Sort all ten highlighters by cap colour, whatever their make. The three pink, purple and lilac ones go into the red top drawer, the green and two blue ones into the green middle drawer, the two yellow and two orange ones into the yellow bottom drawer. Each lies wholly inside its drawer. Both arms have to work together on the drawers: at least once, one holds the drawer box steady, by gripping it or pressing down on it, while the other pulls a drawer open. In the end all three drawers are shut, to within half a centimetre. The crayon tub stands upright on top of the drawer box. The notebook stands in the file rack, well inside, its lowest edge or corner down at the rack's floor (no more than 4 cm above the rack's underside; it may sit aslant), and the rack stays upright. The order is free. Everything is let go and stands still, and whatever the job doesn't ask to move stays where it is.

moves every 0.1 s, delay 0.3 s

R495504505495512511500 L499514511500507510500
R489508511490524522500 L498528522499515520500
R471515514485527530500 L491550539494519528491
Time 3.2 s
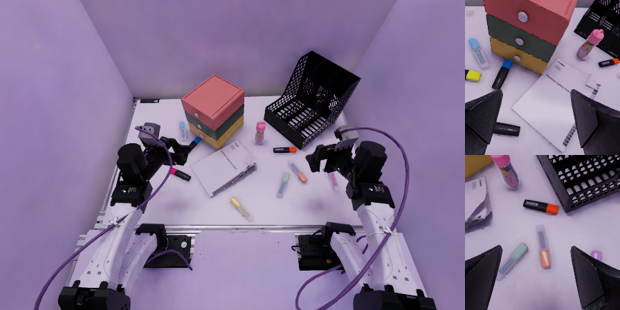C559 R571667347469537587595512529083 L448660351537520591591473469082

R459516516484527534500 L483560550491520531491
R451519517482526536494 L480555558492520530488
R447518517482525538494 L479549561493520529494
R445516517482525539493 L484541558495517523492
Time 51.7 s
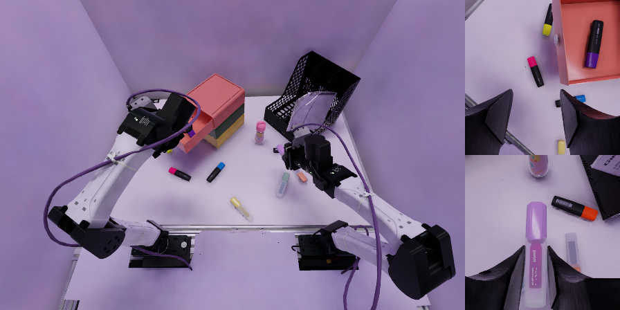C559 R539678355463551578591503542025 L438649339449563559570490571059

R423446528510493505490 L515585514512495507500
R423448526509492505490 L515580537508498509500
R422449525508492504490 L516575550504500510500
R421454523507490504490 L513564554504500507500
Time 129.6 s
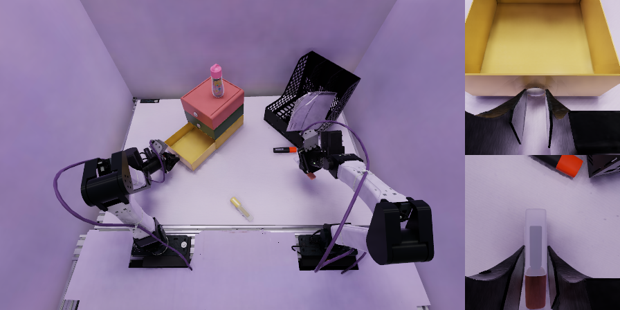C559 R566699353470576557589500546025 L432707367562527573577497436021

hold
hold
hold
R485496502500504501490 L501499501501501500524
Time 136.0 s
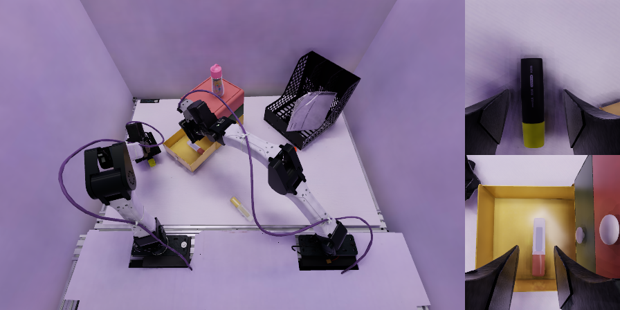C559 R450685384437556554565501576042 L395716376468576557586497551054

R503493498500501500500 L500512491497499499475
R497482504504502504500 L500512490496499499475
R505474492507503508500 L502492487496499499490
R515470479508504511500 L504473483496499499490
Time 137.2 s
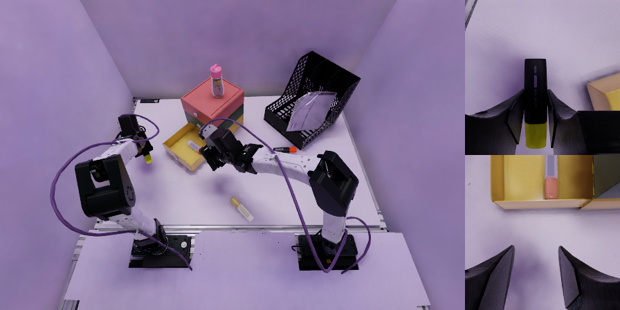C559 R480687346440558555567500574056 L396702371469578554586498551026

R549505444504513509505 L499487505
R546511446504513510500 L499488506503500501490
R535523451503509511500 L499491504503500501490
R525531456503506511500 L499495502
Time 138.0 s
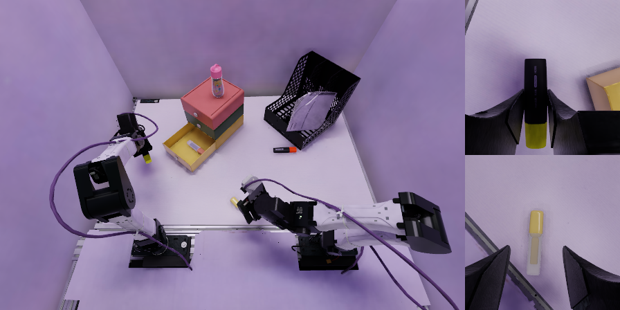C559 R507698307437552558568502573063 L396699371469578554586498551026

R497503508501504502500
R497500508501504503500
R499502507501504501500
R500504507501504501500
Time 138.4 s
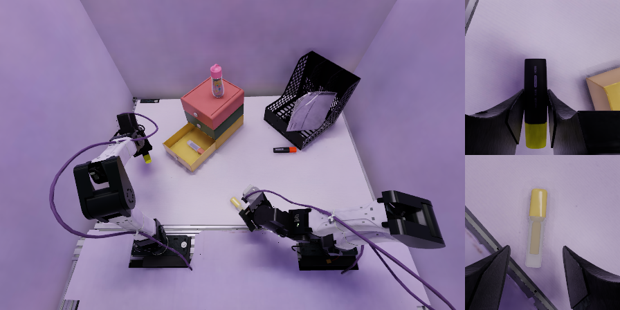C559 R508704307438554557568500573063 L396699371469578554586498551026

R501505506501504500500
R502505505501504499500
R502502504
R501500502
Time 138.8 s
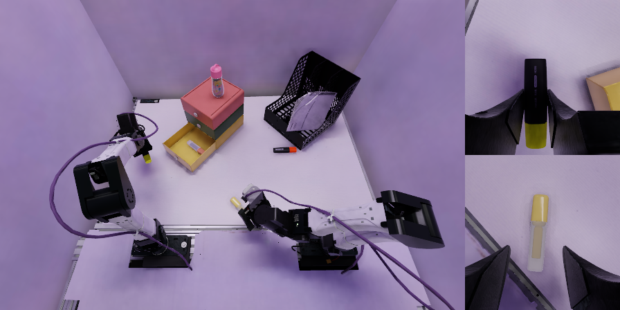C559 R507704308438553558569501572063 L396699371469578554586498551026

L500502499
L500502499
L501502499
L501502499
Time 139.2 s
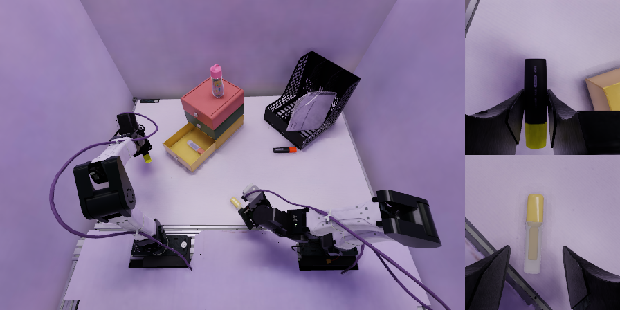C559 R508705309440552561571500570063 L396699371469577555586498551026

L500502499
R491505502500500503500 L511492492500489497490
R483511505501502507500 L523481486500480494490
R481521507500502506500 L547468481498475491490
R484526507500502504500 L565457479497475490490
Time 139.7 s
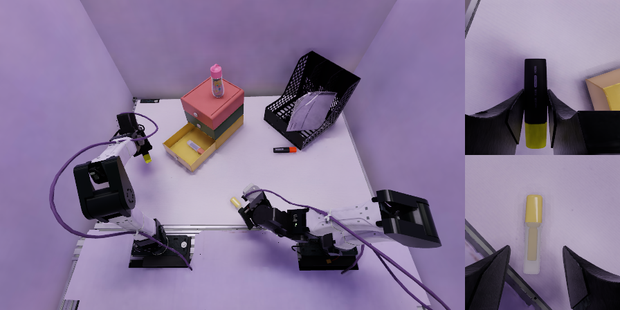C559 R507706309440552561572500570063 L397699370467578554584498555026

R489521507500501503500 L576461495495475488490
R492516506500501503500 L579475505491475487490
R495508504500500502500 L571503516485479489490
R502509501 L563529522480484491490
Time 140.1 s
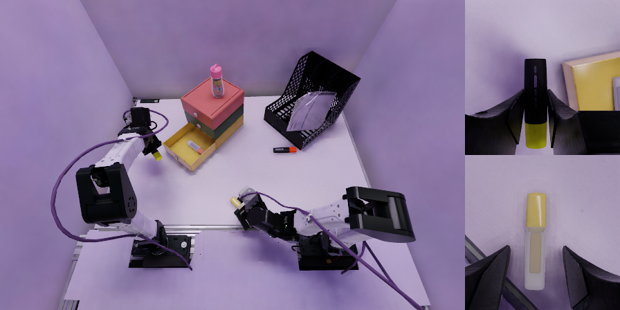C559 R503715311442553562573500568063 L418686371466580550573489567026

R505509498499499497460 L537550517484491496490
R506510497498499496460 L516555514491496499490
R506510497498498496460 L500550502495498501490
R505510496498498496475 L495545501
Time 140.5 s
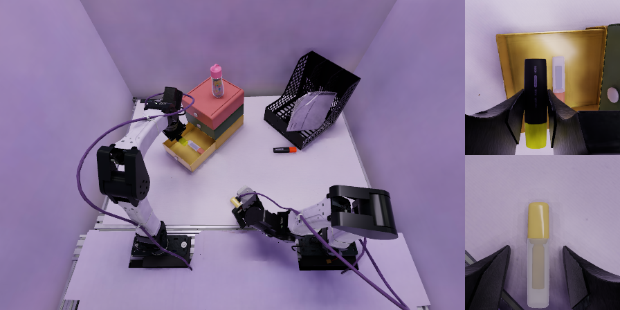C559 R502715312441550564574502567054 L438691382470587538565490575026

R505510496498498496476 L494543497496499501490
R505510496498498496476 L493542494494498502490
R509492493498498496490 L493530493494498502517
R513475489498498496490 L493521491494498502517
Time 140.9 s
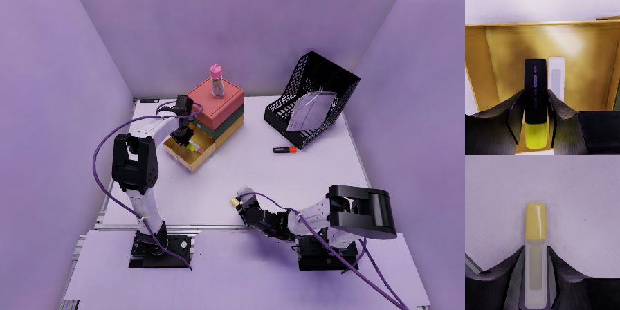C559 R502715313441549564574502567025 L439705382469589534565493575026

R517458486498498496490 L493505490495498501516
R513443486 L494494491495498501500
R507457489 L494494491495498501500
R503476493 L494494491495498501500
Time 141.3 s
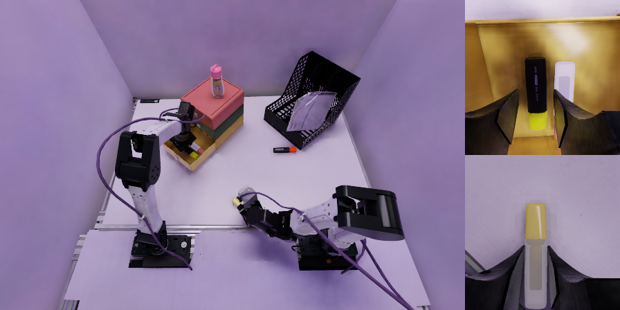C559 R505711311443552564574500567025 L439710381469589533565495576042

R504494497499500496490 L495494494497498501500
R502498498500500497490 L495493496497498501500
R497492499 L495494496
R494489499 L495494497
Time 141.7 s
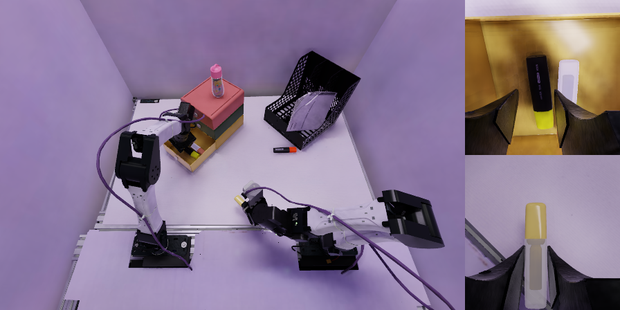C559 R508702309442553562573500568025 L438710380469590531565497576042

R493488500501500503490 L495495497
R493488500501500503490 L496498496
R495490501501501503490 L497500497
R498494501 L499500498
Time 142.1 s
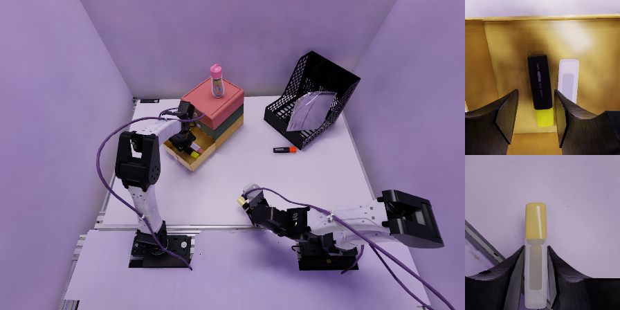C559 R508703309443555562573499568025 L438708380468590529565498576042

R500497501
R501498502
hold
hold
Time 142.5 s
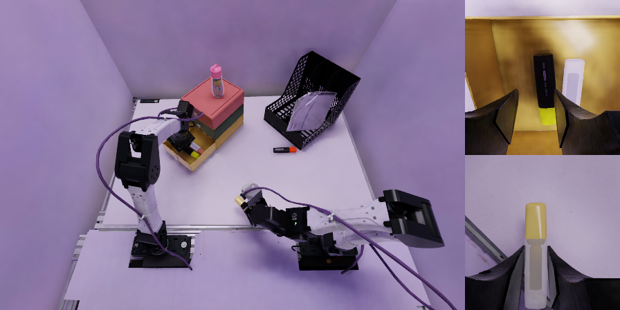C559 R507700309442553562573500568025 L437708378468591527564500577042

hold
hold
hold
L502482500501502500500
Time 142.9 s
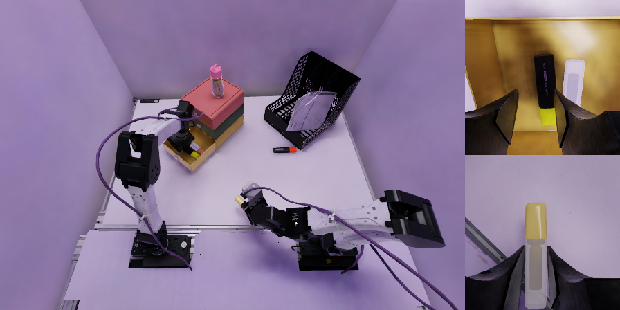C559 R507700309442553562574501568025 L437708379467590527564500577042

L504463498500503500500
L514442496503511499500
L523429492505520498500
L539435485511534497506
L555448483516545495506
L563467474516552495509
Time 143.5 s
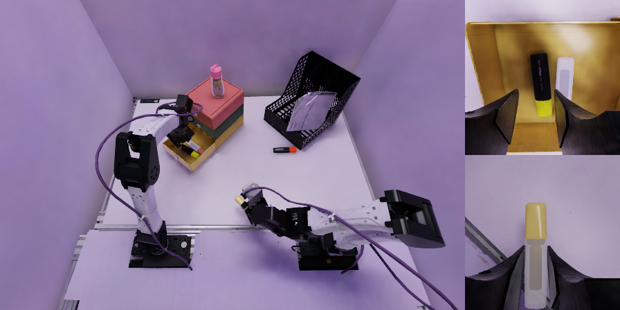C559 R507700309442553562574501568025 L438696381468589532566496575042

L564480470515553495505
L563483472515553495508
L564481473517553495505
L567479477520553494508
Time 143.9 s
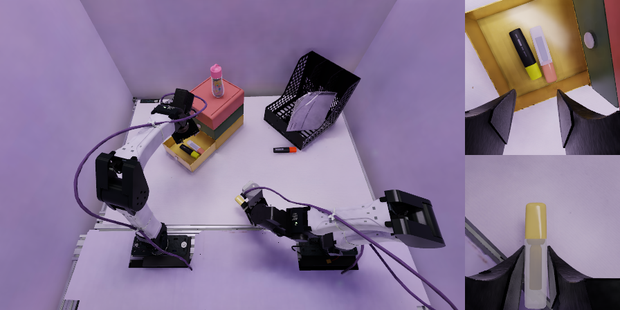C559 R507700309442553562574501568025 L451681372489583554589484542052

L570478480522553493505
L576482488523554493506
L580486495525554493500
L587497503525554493500
